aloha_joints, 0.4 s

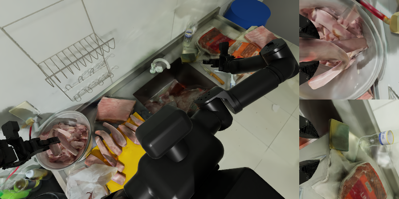R joints -34 -120 90 -106 -121 -15 1, 276 -725 143, 64 -34 -69, -54 -84 -8, 42. L joints 73 113 84 -80 116 83 6, 459 355 229, 16 -33 -93, -23 -93 29, 43. Camera 7 115 1033, 33 -31 -89, -69 -72 0
[1.269, 1.970, 1.472, -1.397, 2.017, 1.447, 0.102, 0.41, -0.593, -2.086, 1.564, -1.849, -2.109, -0.257, 0.012, 0.40]

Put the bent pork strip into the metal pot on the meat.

[1.218, 2.005, 1.388, -1.287, 1.877, 1.496, -0.084, 0.00, -0.593, -2.086, 1.564, -1.849, -2.109, -0.257, 0.012, 0.40]
